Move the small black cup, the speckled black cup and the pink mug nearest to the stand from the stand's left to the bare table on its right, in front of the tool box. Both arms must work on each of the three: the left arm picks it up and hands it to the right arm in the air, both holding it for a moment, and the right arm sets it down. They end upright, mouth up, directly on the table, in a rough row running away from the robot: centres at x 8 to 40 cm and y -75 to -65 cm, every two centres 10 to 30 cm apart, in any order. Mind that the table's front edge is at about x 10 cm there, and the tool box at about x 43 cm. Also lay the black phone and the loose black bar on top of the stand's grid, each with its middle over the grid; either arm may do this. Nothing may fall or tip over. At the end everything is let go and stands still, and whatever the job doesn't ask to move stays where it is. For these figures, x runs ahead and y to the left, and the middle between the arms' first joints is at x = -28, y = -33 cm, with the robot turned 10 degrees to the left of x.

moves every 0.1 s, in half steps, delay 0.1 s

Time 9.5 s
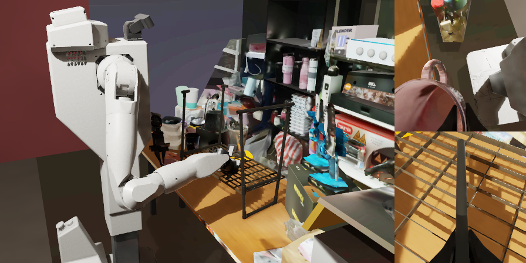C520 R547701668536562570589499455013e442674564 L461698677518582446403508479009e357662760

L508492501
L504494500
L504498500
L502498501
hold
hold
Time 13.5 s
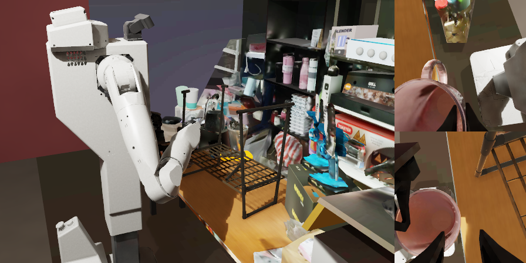C520 R483689683476582552595509530036e469661551 L462697677521582446403510478009e357662759

R480542522501500503495
R485536522502500501493
R491530518
R495518513
R498510510
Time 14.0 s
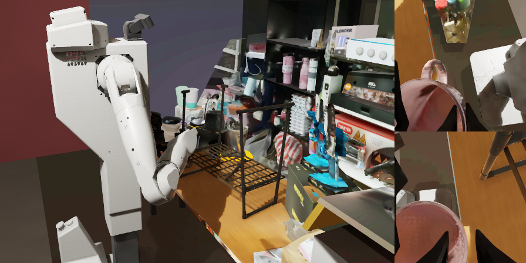C520 R479698688475582552595510530028e465665555 L462697677521582446403510478009e357662759

R498504504500500500471e488508508
R499502502500500500471e489508506
R502502501500500500485
R498502499501498503487
R498500499501498503487 L497498497
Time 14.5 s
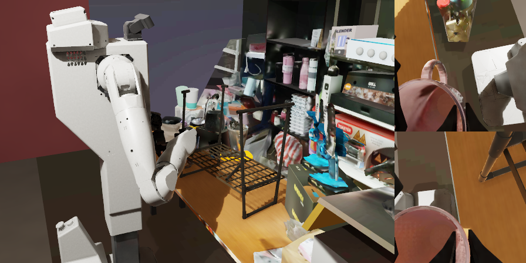C520 R479699689476582552595509529013e463666557 L463697678522582447403511477009e357662759

R498500499500498500487 L497498497
L497500497
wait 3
L498500499500502500514
L498500499500502500508
R501502498500502500490 L502500501500498500519
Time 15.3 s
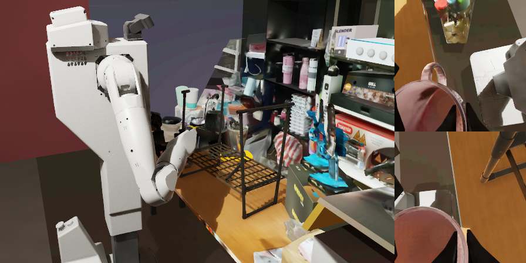C520 R478699689475582552595510530009e463666557 L462696676520581445403510480014e357662759

R503502499500502500492 L508506508503494499511
R497496501499500502492 L502494512502496501509
R497494501499500502492 L498480516
R505496489502504501492e479502493 L490458535502496501505
R507498477502508501492e468500483 L479440552e471468527
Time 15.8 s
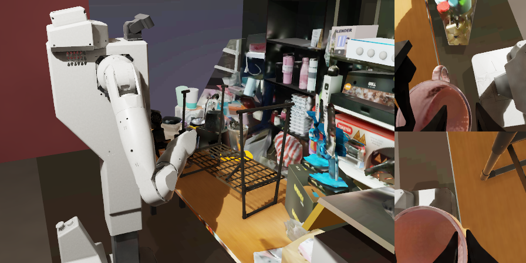C520 R478700688475582552595510530009e463666556 L463694677522580445403512478029e357662760

R517504442500516500492 L463462589502490501500e431438536
R517508416497522501492 L451492608501482503500
R527508383497530503492 L433514626500478506500e376382544
R536512366497538501492e392444401 L426516649501474507500e364360541
R537508348499542502492e371434397 L438514676501468503500e366356531
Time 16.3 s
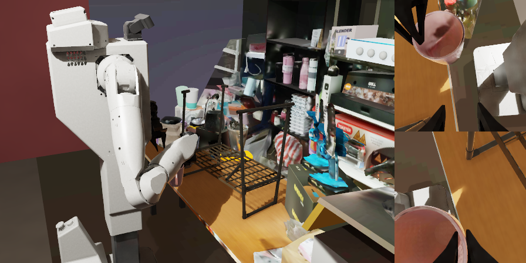C520 R485699676484582555598509516009e453662546 L458686694526581447405511471033e345651767

R543506327499550502492e353420396 L442516699501464503500e366358516
R551508303499558502492e334408395 L471524722501458503505e391388507
R560508276499564502492e316396396 L500528742501452503505e419418501
R571508250497572501492e299388404 L541536746501450503500e466460508
R577508225497580501492e283384417 L576540730503452503500e515500515
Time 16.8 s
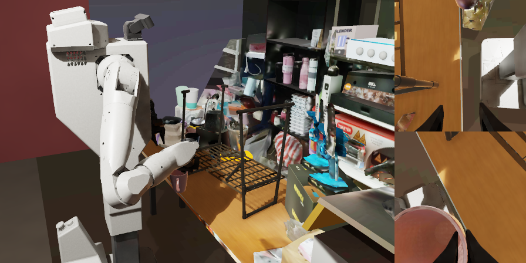C520 R491699659493581558599510498009e438656535 L455687715534580451410511457037e332639768

R584508202496586500492e271386436 L584538662503464503500
R569506232496576500492e294400449 L576516577500482500500
R573506212496582500492e286406468 L578504552499486497500
R558506245496570500492e312420479 L570506546501488498500
R568508231494576500492e319436499 L569508548501488498500
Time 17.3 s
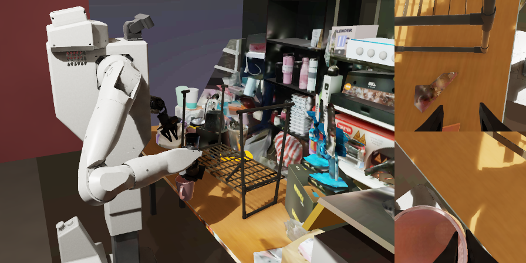C520 R500699637508580559596510473009e419648529 L472694749544581461424511436037e340643772

R553510273493562501492e347452508 L560506542500488500500
R558512271493564501492e363472528 L569508548500486500500
R534512334495548502492e401488530 L561506540500490500500
R549518377498544504492e447522545 L570508546501488498500
R531512450503524503492 L559506540501488498500
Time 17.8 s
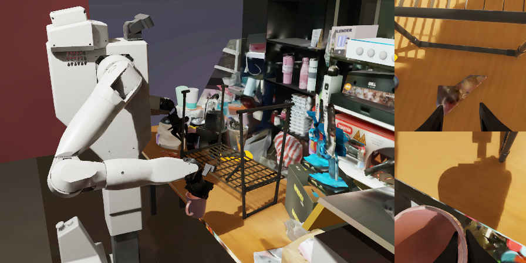C520 R512699601529582549581507441009e398643530 L485697757546581464429510431037e352650773

R560506455504526502492 L586510555501484498500
R599502459500534500492 L604518569500484500500
R639508458497544501492 L625524584500482500500e621536505
R653512492497540501492e623564523 L621522589503484499500e621526507
R664510518501540503492e663516468 L615522589503488499500e616520507
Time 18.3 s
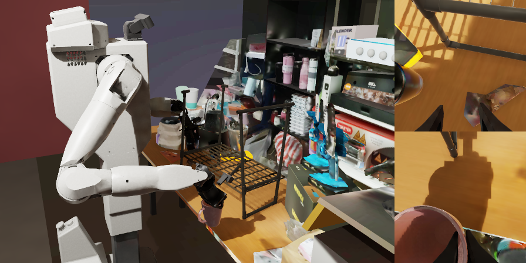C520 R530703588539583539560509421009e404654539 L504701769549581469436510424037e368657773

R672512530498536504492e695488442 L588518569501494498500e591512505
R683508528494536504492e706488457 L563514547e566508503
R695508524491538505492e713500488 L535504525
R703510532493540506492e713514523 L515498511
R694508534493540506492e702512536 L503504503
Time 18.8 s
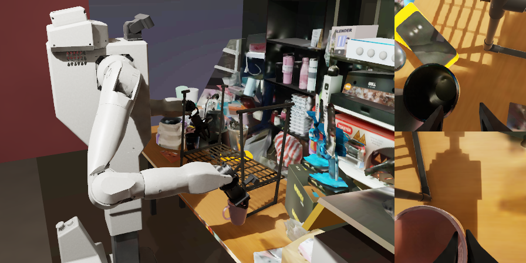C520 R555706594545584532542512410009e430657536 L518704782552581472440511421037e384659774

R692508532493540506492e693514552 L500506500
R669504525494536504492e670506544 L501504498
R650498519494530504492e650498536
R623492512493524501492e624484519
R595488507496518500492e600476504
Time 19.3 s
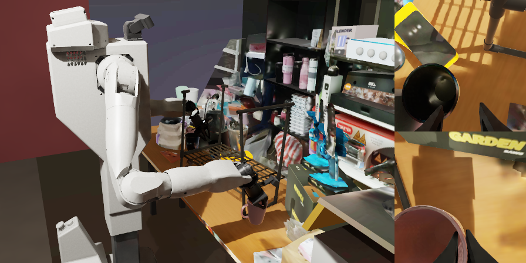C520 R575710600545586524528512405009e451659540 L518704781551581471439511421037e384659774

R565484499496512498492e566478497
R539480490498504495492
R518484488498502495492
R503500493
R502502496
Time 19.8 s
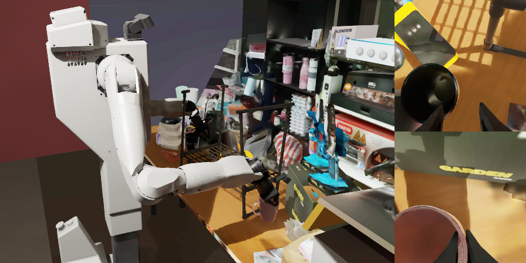C520 R585708600548586520522510403009e463656541 L518705781551581471439510421037e384659774

R502502496
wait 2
L502504501
R503502499 L506508500
R506506500e521470474 L513518499
R507510503e528460468 L523524497
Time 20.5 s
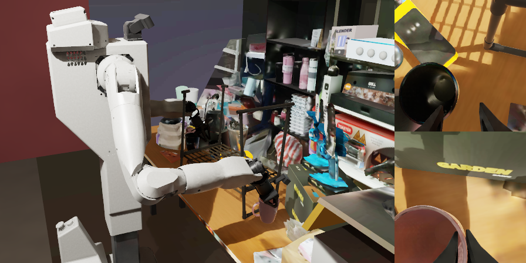C520 R585709600548586519521510403009e463655540 L519706781551581471439510421037e385659774

R510510498 L529530493
R517506490 L534534492
R517506496e527472483 L527528492501498498494
R507512505e529464477 L522522494501498498494
R506506496 L512514496500500500495
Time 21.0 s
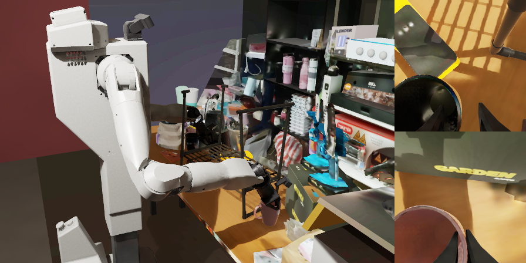C520 R587712601548585519520510403009e467650537 L524714780550582471440510421035e391662771

R513496488 L512506498
R508496497501500498521 L506502500501500498469
R501498503500498500521e518470482 L504498502501500498470
R499498502500500500517e518470482 L502498501500500500484
R502496490 L500500500500500500491
